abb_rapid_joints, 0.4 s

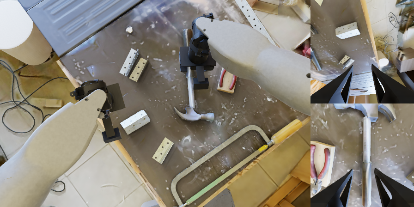R joints -65 -24 89 57 20 43 71, 662 -109 41, -17 4 -98, 23 97 0, 54. L joints 69 47 -89 -94 -39 -34 65, 609 177 143, 17 0 -99, -3 100 0, 47. Camera 436 85 914, 17 -5 -98, -26 -97 0
T_ROB_R: MoveAbsJ [-64.9,-23.9,88.7,56.5,20.5,42.8,71.4], vmax, fine, tool0;
T_ROB_R: g_MoveTo 54.0;
T_ROB_L: MoveAbsJ [68.6,47.4,-89.1,-94.2,-38.6,-34.4,65.4], vmax, fine, tool0;
T_ROB_L: g_MoveTo 46.9;

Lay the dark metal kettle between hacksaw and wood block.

T_ROB_R: MoveAbsJ [-63.7,-21.9,89.3,53.8,22.1,43.5,69.1], vmax, fine, tool0;
T_ROB_R: g_MoveTo 51.5;
T_ROB_L: g_MoveTo 47.8;
